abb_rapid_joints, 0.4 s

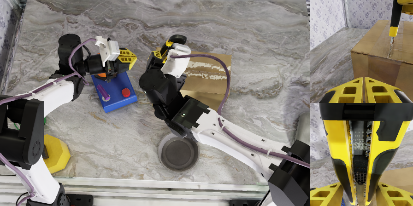R joints 52 100 72 1 46 41, 390 -1 240, 95 4 -31, -7 -94 -35, 35. L joints -9 109 58 33 65 18, 421 95 170, 28 -95 -14, -96 -28 0, 0. Camera -3 -5 935, 35 3 -94, 4 -100 -2
T_ROB_R: MoveAbsJ [52.0,99.8,72.0,1.3,46.5,40.7], vmax, fine, tool0;
T_ROB_R: g_MoveTo 34.7;
T_ROB_L: MoveAbsJ [-9.2,109.5,58.0,32.5,64.8,17.8], vmax, fine, tool0;
T_ROB_L: g_MoveTo 0.0;

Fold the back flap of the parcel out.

T_ROB_R: MoveAbsJ [51.0,97.5,69.5,1.9,45.5,40.0], vmax, fine, tool0;
T_ROB_R: g_MoveTo 0.0;
